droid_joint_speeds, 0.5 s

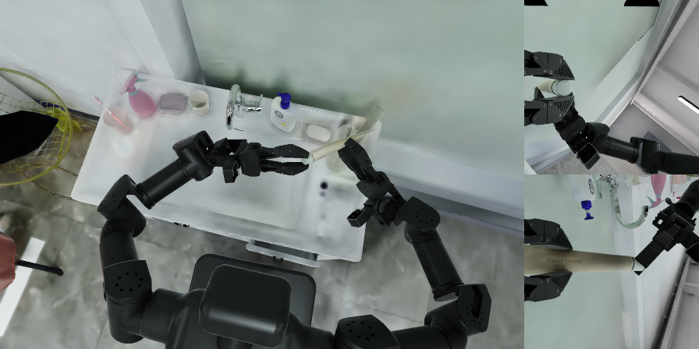R joints -34 -66 54 -88 30 -36 -41, 518 -184 263, 57 74 36, -13 -35 93, 36. L joints -46 38 -57 -90 17 -39 -24, 436 -75 299, 12 -97 22, -63 -25 -74, 27. Camera 149 -21 1158, 25 6 -97, 21 -98 0

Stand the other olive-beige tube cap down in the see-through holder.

[0.00, 0.00, 0.00, 0.00, 0.00, 0.00, 0.00, 1.00, -0.53, -0.17, 0.06, 0.37, -0.46, -0.41, -0.64, 0.78]
